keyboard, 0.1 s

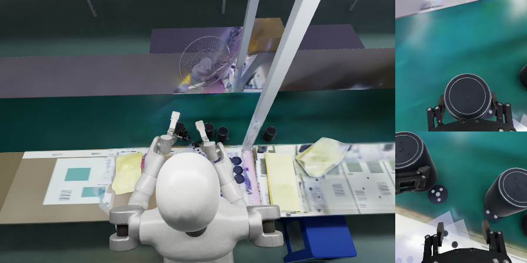R -1 1168 612, -24 75 62, 93 -1 37, 61. L -123 1145 680, 18 65 74, 97 0 -23, 70. Camera 1235, -1 86 50, 100 1 0

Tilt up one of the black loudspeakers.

R> a16 f4 w12 k1 q1 x1 L> a21 r1 s2 q2 x15
